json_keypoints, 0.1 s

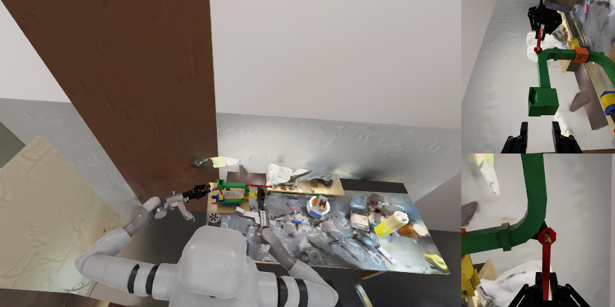R 500 -174 226, 99 7 9, -8 -14 99, 10. L 451 104 251, 52 -85 -10, -14 3 -99, 32. Camera -102 -39 1193, 65 4 -76, 8 -100 2
{"right": {"points": [381.1, -182.2, 215.6, 501.5, -171.8, 211.4, 499.2, -175.9, 240.8]}, "left": {"points": [389.4, 206.4, 262.5, 447.8, 105.0, 225.3, 454.8, 103.4, 276.3]}}

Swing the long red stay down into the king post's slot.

{"right": {"points": [380.6, -180.9, 213.4, 500.7, -172.2, 212.9, 499.4, -175.9, 232.5]}, "left": {"points": [389.3, 206.5, 262.5, 447.7, 105.2, 225.3, 454.7, 103.6, 276.4]}}
